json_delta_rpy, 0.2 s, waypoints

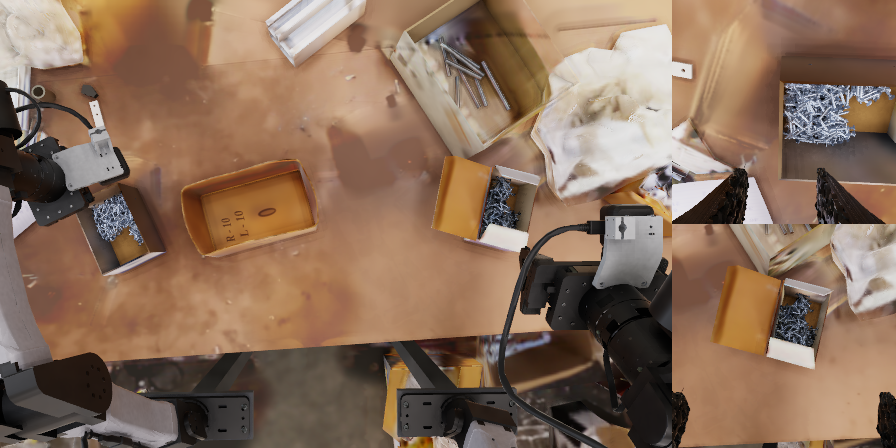R 279 -276 307, 48 1 -87, -1 -100 -1, 94. L 378 359 139, -1 0 -100, -90 -44 0, 36. Camera 298 2 857, 4 -3 -100, -1 -100 3

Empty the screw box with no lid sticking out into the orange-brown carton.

{"right": {"position": {"x": 0.0, "y": 0.0, "z": 0.1}}, "left": {"position": {"x": -1.3, "y": 3.8, "z": -7.1}, "rotation": {"roll": -0.1, "pitch": 0.3, "yaw": 0.6}, "grip": 0.39}}
